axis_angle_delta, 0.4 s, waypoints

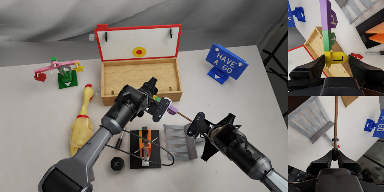R 274 -223 164, 29 -19 -94, 72 -61 34, 14. L 422 -7 165, 35 -22 -91, -69 59 -41, 63. Camera 94 30 899, 43 -4 -90, -9 -100 0

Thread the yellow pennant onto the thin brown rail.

right position: 0.0 0.0 0.0; gripper: 0.0
left position: 0.0 0.0 0.0; rotation: -0.61 -0.79 -0.07 0.1; gripper: 7.8
